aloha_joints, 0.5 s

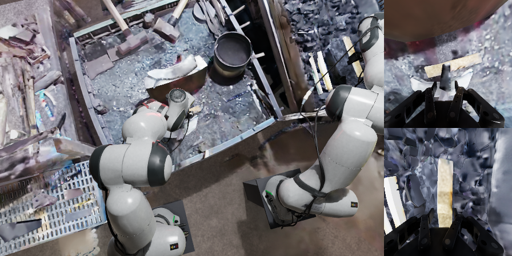R joints -23 45 -30 -80 24 118 -58, 507 -818 257, 0 0 -100, -1 -100 0, 60. L joints -7 38 -15 -123 23 155 -32, 484 83 68, -5 3 -100, -14 -99 -2, 55. Camera 198 92 1304, 18 -5 -98, -25 -97 0
[-0.124, 0.670, -0.256, -2.144, 0.399, 2.698, -0.565, 0.61, -0.407, 0.790, -0.523, -1.398, 0.414, 2.065, -1.008, 0.67]

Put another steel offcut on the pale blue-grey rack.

[-0.127, 0.719, -0.242, -2.135, 0.413, 2.748, -0.569, 0.61, -0.408, 0.787, -0.525, -1.392, 0.410, 2.054, -1.006, 0.66]
